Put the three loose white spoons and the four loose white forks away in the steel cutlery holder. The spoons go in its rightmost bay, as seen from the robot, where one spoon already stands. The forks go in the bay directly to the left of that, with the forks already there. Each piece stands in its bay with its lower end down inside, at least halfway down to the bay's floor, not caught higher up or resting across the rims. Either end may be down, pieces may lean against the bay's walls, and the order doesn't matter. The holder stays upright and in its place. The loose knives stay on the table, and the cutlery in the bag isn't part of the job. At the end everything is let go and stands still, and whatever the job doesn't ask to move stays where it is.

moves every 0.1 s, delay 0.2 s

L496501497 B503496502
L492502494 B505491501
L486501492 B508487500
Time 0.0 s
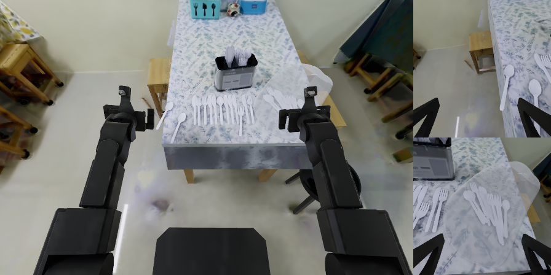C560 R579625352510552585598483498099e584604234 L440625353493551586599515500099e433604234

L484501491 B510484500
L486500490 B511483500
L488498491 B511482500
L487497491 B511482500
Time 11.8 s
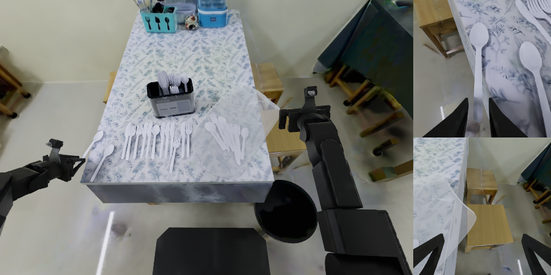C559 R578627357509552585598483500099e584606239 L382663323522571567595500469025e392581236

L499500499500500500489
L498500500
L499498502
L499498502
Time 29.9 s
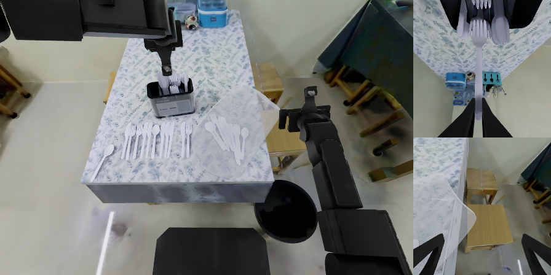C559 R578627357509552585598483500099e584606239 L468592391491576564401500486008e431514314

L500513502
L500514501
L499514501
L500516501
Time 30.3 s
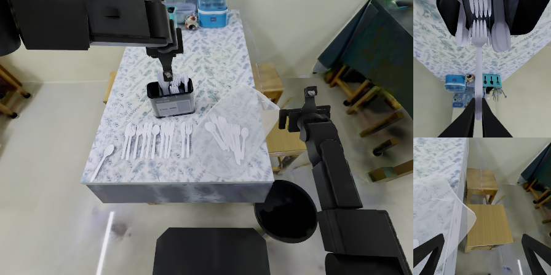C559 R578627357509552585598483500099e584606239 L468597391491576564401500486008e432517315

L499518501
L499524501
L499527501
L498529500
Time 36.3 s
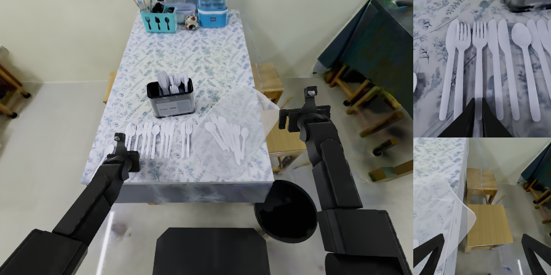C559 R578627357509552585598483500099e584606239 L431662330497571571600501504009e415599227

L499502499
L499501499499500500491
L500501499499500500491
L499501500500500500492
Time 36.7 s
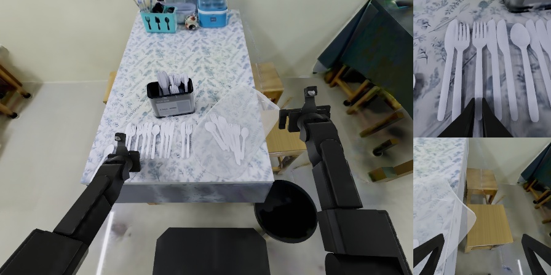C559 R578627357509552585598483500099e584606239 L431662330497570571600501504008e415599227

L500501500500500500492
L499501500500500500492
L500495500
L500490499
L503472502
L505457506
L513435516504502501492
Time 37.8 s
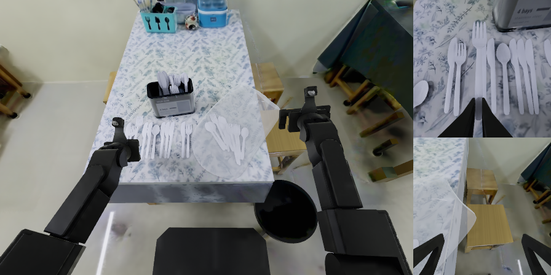C559 R578627357509552585598483500099e584606239 L437640334496575566600505500008e411596232

L525424536503532530492
L526429536502535532492
L524431537501537534492
L520437536501537536492
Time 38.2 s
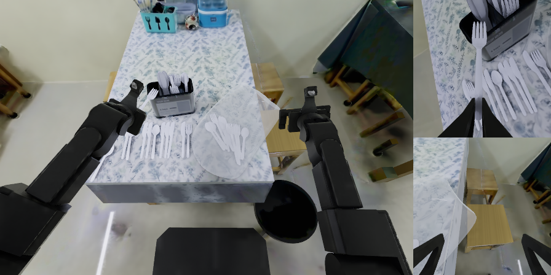C559 R578627357509552585598483500099e584606239 L445617346496575566585537463008e403586250

L518445535501536535492e495447562
L514459531499535535492
L511467531497534535492
L511472530497534535492
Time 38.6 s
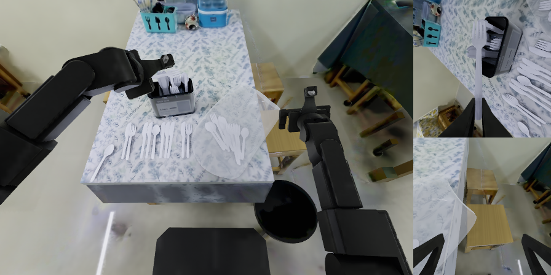C559 R578627357509552585598483500099e584606239 L457592361496574567518566427008e399563279

L510473532498534535492
L514482527496535534492
L513486525496535534492
L511491522496536534492
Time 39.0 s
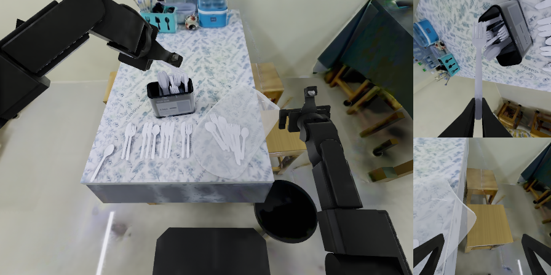C559 R578627357509552585598483500099e584606239 L461582372494575566448554434008e405539297

L509495520496537535492
L505501516497532533492
L501507512497527529492
L501514512498517518492
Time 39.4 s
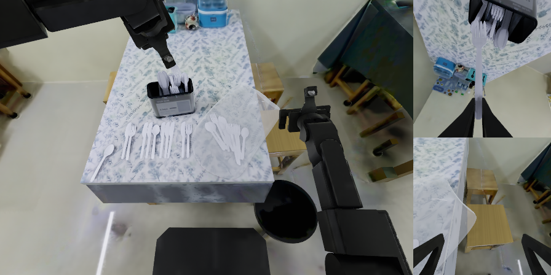C559 R578627357509552585598483500099e584606239 L466578382493576565406517470008e417514308

L499521512498507510492
L500519512499502504492
L500520508
L498515503
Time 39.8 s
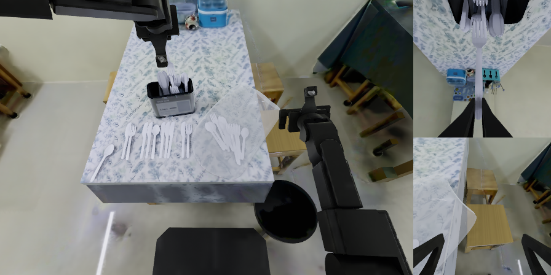C559 R578627357509552585598483500099e584606239 L468580386492576565401502486008e427504312

L497511499
L499506498
L500506498
L499506498
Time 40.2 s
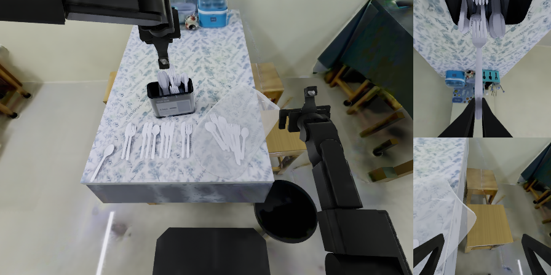C559 R578627357509552585598483500099e584606239 L468584388491576564401501485008e429506313

L499506498
L499506498
L500504498
L500502499
hold
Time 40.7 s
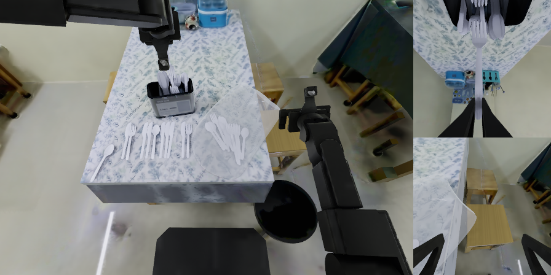C559 R578627357509552585598483500099e584606239 L468585388491576564401500486008e429507313

hold
L501504502
L502508505
L502512507
L503512508
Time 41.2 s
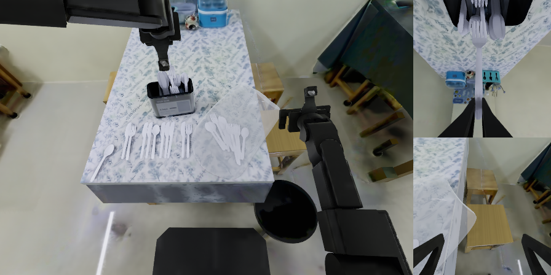C559 R578627357509552585598483500099e584606239 L468585388491576564401500486008e430507313

L501512506
L499512504
L499514502
L499514501
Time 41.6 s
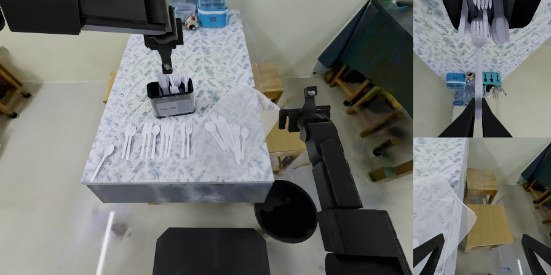C559 R578627357509552585598483500099e584606239 L469590390491577563401500486008e432511314

L501513501e501515501
L500512501e500515501
L501515500
L500513501
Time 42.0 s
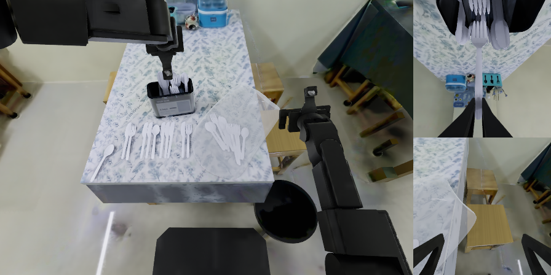C559 R578627357509552585598483500099e584606239 L469596390491576564401499487008e433515315

L501514503
L503516503
L502522501
L500525501
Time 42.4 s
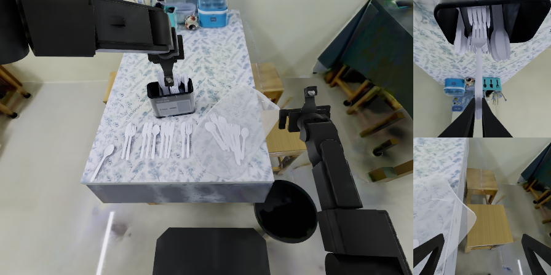C559 R578627357509552585598483500099e584606239 L468601390491577563401499486008e433520315

L500527501
L500527502
L500525502
L499524502
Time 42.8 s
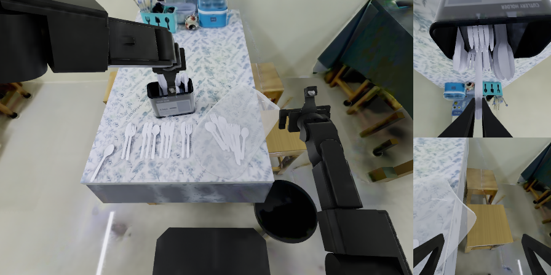C559 R578627357509552585598483500099e584606239 L469612390491577563401500487008e436527315

L499520502
L498517502
L499510503
L499506503
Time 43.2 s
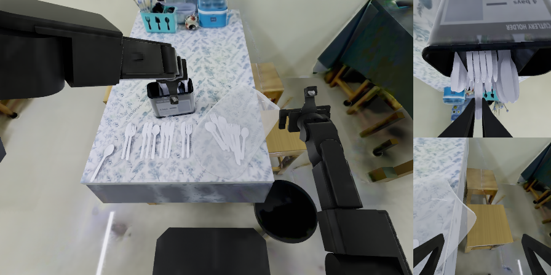C559 R578627357509552585598483500099e584606239 L469621390491577563401500486008e439533315

L499502503
L500500502
hold
hold
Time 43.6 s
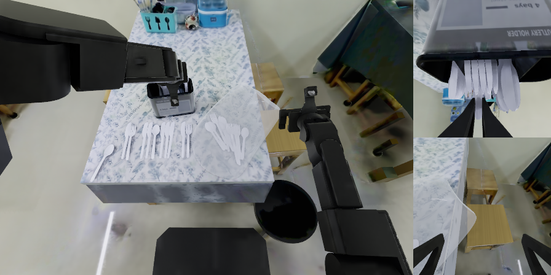C559 R578627357509552585598483500099e584606239 L469623390491577563401500486008e440535315

L500500501500500500514
L500500501500500500512
L500494496501497498510
L500488490501495496500
L503485476501487485500
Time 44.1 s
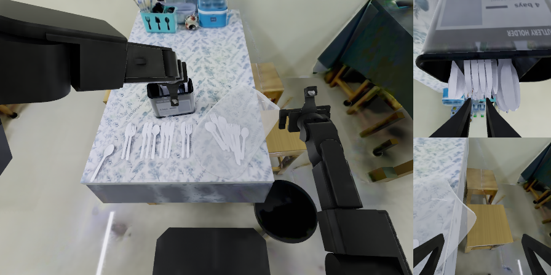C559 R578627357509552585598483500099e584606239 L468622390490576564401499485018e438535315

L498483467502477477500
L491489458503469468500
L493498450503466463500
L492505447503465461500
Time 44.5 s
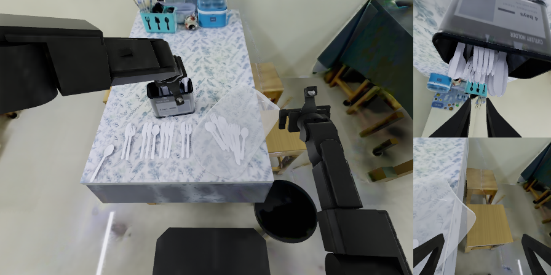C559 R578627357509552585598483500099e584606239 L466615382488573567414527455018e425542307

L490503452504464462500
L488503457505463462500
L486505459506464463500
L485510459505464463500e486552428
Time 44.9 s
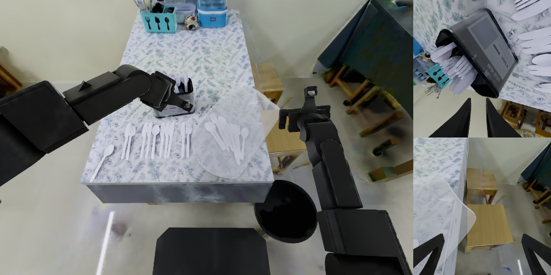C559 R578627357509552585598483500099e584606239 L462619365491575566464559428018e409564288

L485513459504464463500e495549427
L488516462504464462500
L494516466505465462500
L497519469505465461500
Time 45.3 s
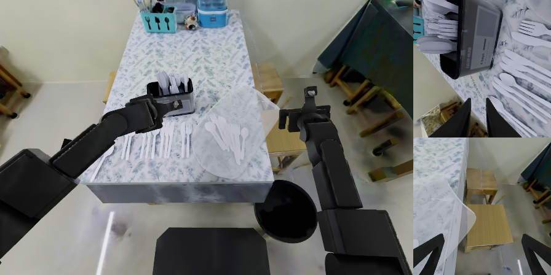C559 R578627357509552585598483500099e584606239 L453627348490573568546564438018e406586258

L495522471505465461500
L494528474504464462500
L492531478503463462500
L494539483501475473500
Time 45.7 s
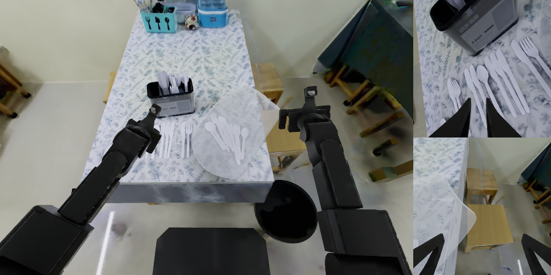C559 R578627357509552585598483500099e584606239 L451635338495571570590533473018e415598237

L490547486500485486500
L490544491498493494500
L490539494497496499500
L498526498
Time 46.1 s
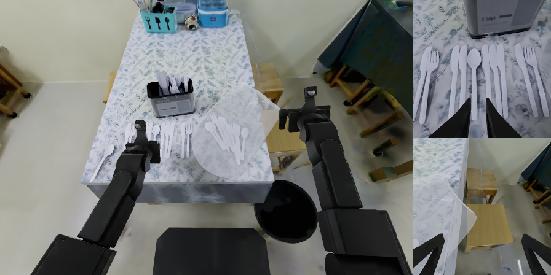C559 R578627357509552585598483500099e584606239 L449651332496569572600502504018e428605225

L500518500
L500508502
L499503502
L500498503
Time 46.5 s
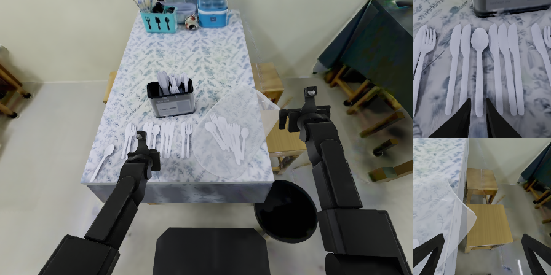C559 R578627357509552585598483500099e584606239 L448660329495571570600503505018e429605224

L501498504
L501497504
L501498504
L500497504
L500498504
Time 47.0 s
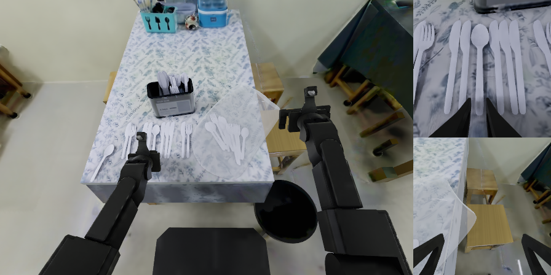C559 R578627357509552585598483500099e584606239 L448660329495571570600502505018e429605225

L500498503
hold
hold
hold
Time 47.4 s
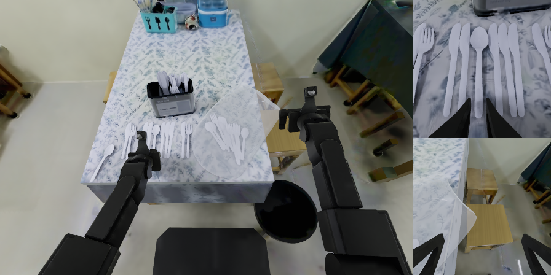C559 R578627357509552585598483500099e584606239 L449659330496571570600501505018e429605225

L499505500
L499510499
L499512498499500500496
L500511498
L500506499500500500491
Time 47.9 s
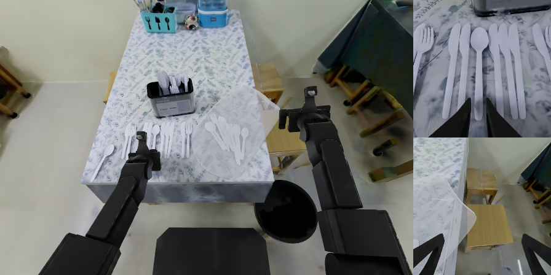C559 R578627357509552585598483500099e584606239 L448661330496571571600501505018e430605225

L500503500500500500494
L500502499
L499502499
L499502499
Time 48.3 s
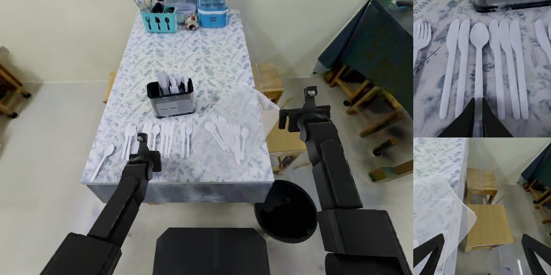C559 R578627357509552585598483500099e584606239 L449662330496570571600501505009e430605225

L500502499
L499502499499500500491
L500502499499500500491
L499501500500500500492
L500501500500500500492
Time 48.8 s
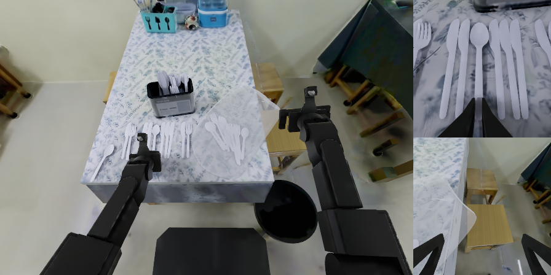C559 R578627357509552585598483500099e584606239 L449662330496570571600501505008e430605225

L499502500500500500492
L500496500
L500491499
L502473502500507507492
L504457505501515513492
L508435515503525522492
L509423522503530527492
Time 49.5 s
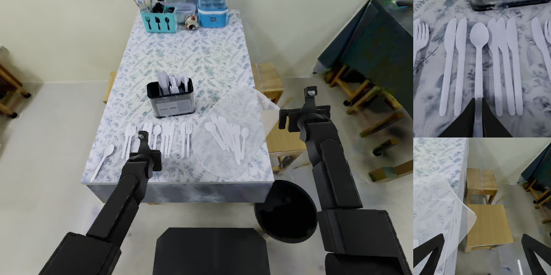C559 R578627357509552585598483500099e584606239 L451657330497574568600506497008e426603228

L518413535506533528492
L520412539507535529492
L522420536505536530492
L519424536504537532492
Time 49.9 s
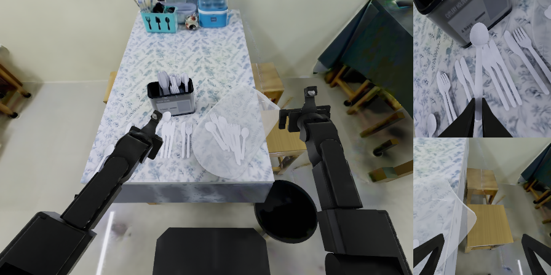C559 R578627357509552585598483500099e584606239 L455632339498575566579542455008e412594243

L520428537504538533492
L520431537504539533492
L520441534503539533492
L516450535503537533492
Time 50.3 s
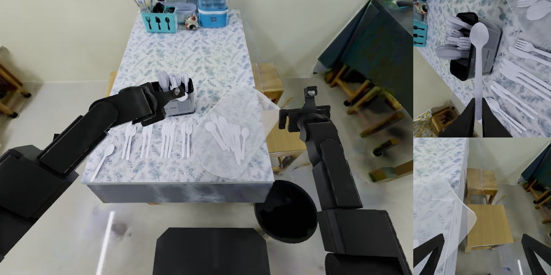C559 R578627357509552585598483500099e584606239 L464606352500574567517566427008e404576270

L510462534502536534492
L510465534502536535492
L513471532501536534492
L517473531502537533492
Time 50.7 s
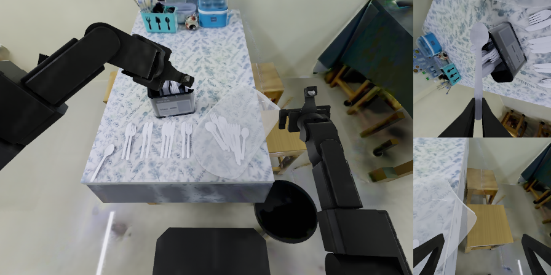C559 R578627357509552585598483500099e584606239 L469588365502575566447557437008e406549294

L513483526501538535492
L508489525502538536492
L505499521502533532492
L502506518502527528492
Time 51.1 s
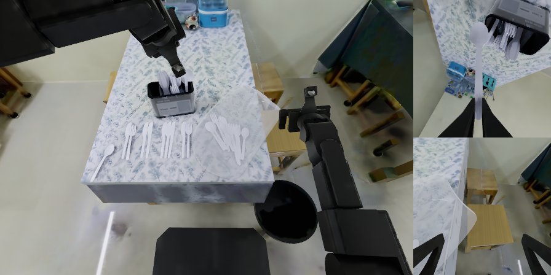C559 R578627357509552585598483500099e584606239 L476579377506575566405524482008e417518308

L501516518501514516492
L502524518500503506492
L502523515
L500523509
